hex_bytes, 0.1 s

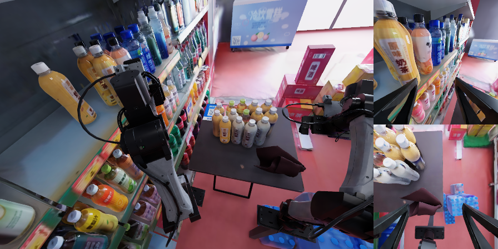R 432 496 346, 12 89 44, 96 1 -29, 98. L -179 232 391, -29 10 95, 96 0 29, 70. Camera 799, -11 74 67, 99 15 0

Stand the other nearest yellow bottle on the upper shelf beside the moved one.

8008008008008008000007C986B86B77E80580849F
